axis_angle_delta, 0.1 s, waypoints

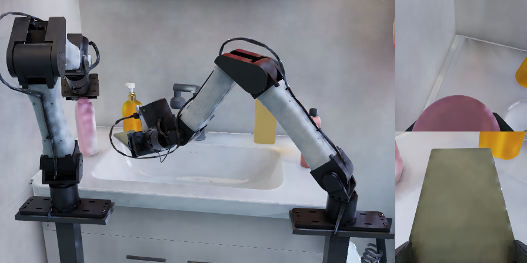R 312 199 184, 74 54 -40, 60 -80 1, 65. L 367 379 311, 80 21 -57, 26 -97 0, 40. Camera -853 -76 659, 93 9 -35, 9 -100 0

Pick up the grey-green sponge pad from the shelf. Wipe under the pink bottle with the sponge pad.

right position: 0.0 0.0 -0.1; rotation: -0.40 0.91 0.07 0.4; gripper: 2.5
left position: -0.1 -0.1 -0.2; rotation: -0.08 0.88 -0.47 0.7; gripper: 0.0
